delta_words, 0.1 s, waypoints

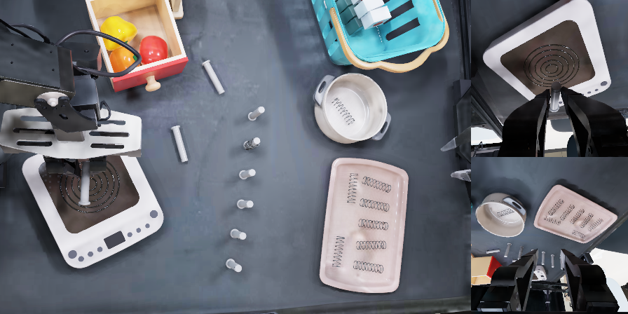R 440 540 60, -44 88 -15, 32 0 -95, 32. L -64 618 44, 2 96 -28, 100 -2 -1, 10. Camera 715, 22 97 10, 98 -22 0

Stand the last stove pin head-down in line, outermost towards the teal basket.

R right 0 tipaway 0 L right 29 up 8 away 21 tipaway 8 cw 1 tipright 2 close 10
